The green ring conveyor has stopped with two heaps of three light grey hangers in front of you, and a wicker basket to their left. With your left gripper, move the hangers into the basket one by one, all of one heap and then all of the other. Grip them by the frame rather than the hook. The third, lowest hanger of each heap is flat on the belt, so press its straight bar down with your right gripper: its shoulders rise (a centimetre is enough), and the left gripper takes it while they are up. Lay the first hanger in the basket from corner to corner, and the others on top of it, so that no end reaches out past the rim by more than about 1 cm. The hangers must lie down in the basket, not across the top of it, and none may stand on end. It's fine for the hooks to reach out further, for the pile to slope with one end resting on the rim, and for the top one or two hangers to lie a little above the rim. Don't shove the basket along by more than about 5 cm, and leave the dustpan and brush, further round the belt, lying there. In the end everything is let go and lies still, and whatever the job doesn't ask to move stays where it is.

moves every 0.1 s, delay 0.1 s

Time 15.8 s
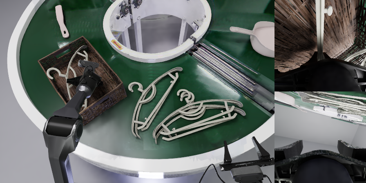C561 R574678298494507600403525493085 L419711378456575550411455490010

L501510495493499500491
L501508494494499500491
L500506494495499500491
L500505495496499500491
L500505495496499500491
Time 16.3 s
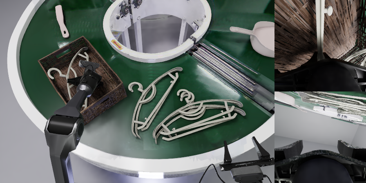C561 R574678298494507600403525493085 L419712378456576548411455491010

L501505495496499500491
L500504495497499500491
L500503496
L500501498
L500501498
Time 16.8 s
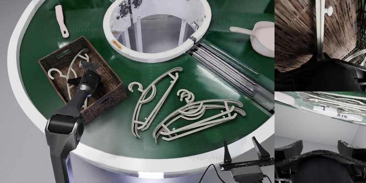C561 R574678298494507600403525493085 L419713377456577546411454493010

hold
hold
hold
L499500500500499500514
L499500500500499500510
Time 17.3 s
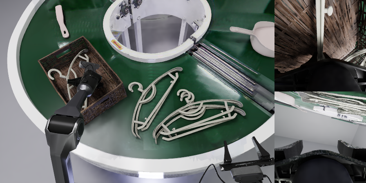C561 R574678298494507600403525493085 L419713377456577545411454492011

L500500500500500500506
hold
hold
hold
L504484501
L509469502
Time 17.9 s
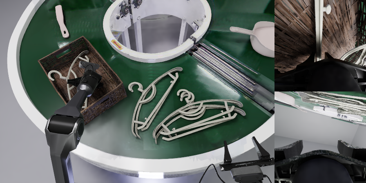C561 R574678298494507600403525493085 L419712377456577545411454492020

L515451499501502498500
L521439496502505496500
L533438492505510491500
L545442489507514488500
L552450486508517486509
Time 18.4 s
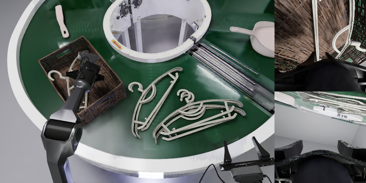C561 R574678298494507600403525493085 L427694376463579549408460495020

L556457483509518485509
L556461481510519484505
L557461481511519483500
L555463482511518484500
L554466483511516484500
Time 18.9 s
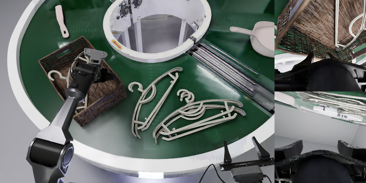C561 R574678298494507600403525493085 L446676366491579561403480512028

L551474485509514484500
L548479486508513485500
L546482487507513485500
L547491489503512486500
L549499490499512486500
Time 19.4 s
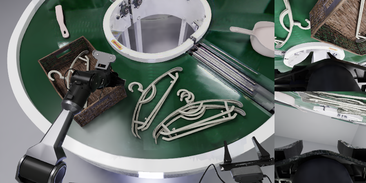C561 R574678298494507600403525493085 L462667357515575564404495528028

L549505491497511487500
L546514492493511489500
L544523493490511490500
L541531495488510492500
L540533495488510493500
